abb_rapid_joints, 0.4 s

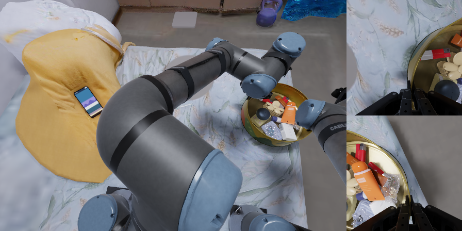R joints -104 -87 -126 -54 91 14, 378 -477 135, 5 0 -100, -47 -88 -2, 4. L joints -125 -122 -82 -64 92 -7, 502 -246 143, 6 0 -100, -47 -88 -3, 4. Camera 86 5 809, 41 10 -91, 11 -99 -6
T_ROB_R: MoveAbsJ [-103.9,-87.2,-126.3,-53.6,90.6,14.0], vmax, fine, tool0;
T_ROB_R: g_MoveTo 4.0;
T_ROB_L: MoveAbsJ [-124.6,-122.0,-82.0,-63.6,92.0,-6.8], vmax, fine, tool0;
T_ROB_L: g_MoveTo 4.1;

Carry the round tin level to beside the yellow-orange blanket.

T_ROB_R: MoveAbsJ [-103.7,-85.6,-124.6,-56.6,90.6,14.1], vmax, fine, tool0;
T_ROB_R: g_MoveTo 0.0;
T_ROB_L: MoveAbsJ [-124.6,-121.0,-80.9,-65.6,92.0,-6.8], vmax, fine, tool0;
T_ROB_L: g_MoveTo 0.0;
